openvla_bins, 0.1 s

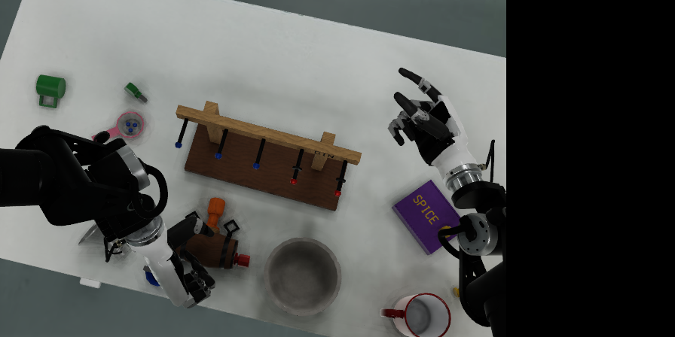R 217 -122 873, -48 -76 -44, 25 -60 76, 69, tips -57 121 165, -62 205 178, -59 123 127, -78 125 114, -99 131 105. L -74 133 916, 57 -11 81, -18 95 26, 63, tips 5 105 197, 2 199 198, 20 129 150, 41 136 144, 62 141 138. Camera 1002, 0 -24 -97

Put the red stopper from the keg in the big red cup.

128 128 128 128 128 128 255 128 128 128 128 128 128 128 128 128 128 128 128 128 128 128 128 127 128 128 128 128 255 128 128 128 128 128 128 128 128 128 128 128 128 128 128 128
